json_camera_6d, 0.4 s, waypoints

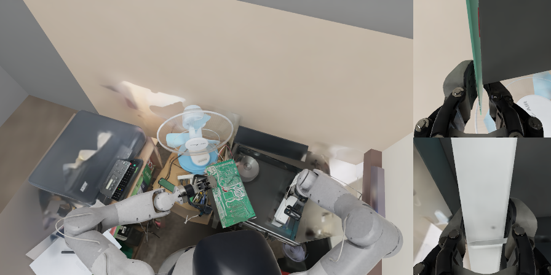R 414 292 1163, -1 48 88, -84 -49 25, 42. L 36 198 1097, 89 -29 35, -27 29 92, 6. Camera 1293, 2 -48 -88
{"right": {"position": [0.414, 0.292, 1.163], "rotation": [-0.549, 0.731, -0.405, -0.836, -0.487, 0.254], "gripper": 0.042}, "left": {"position": [0.036, 0.198, 1.097], "rotation": [0.365, 0.913, -0.181, -0.271, 0.291, 0.918], "gripper": 0.006}}

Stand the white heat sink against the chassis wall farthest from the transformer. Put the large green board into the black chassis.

{"right": {"position": [0.443, 0.312, 1.159], "rotation": [-0.422, 0.795, -0.436, -0.907, -0.378, 0.187], "gripper": 0.000}, "left": {"position": [0.038, 0.194, 1.091], "rotation": [0.367, 0.913, -0.178, -0.259, 0.284, 0.923], "gripper": 0.000}}
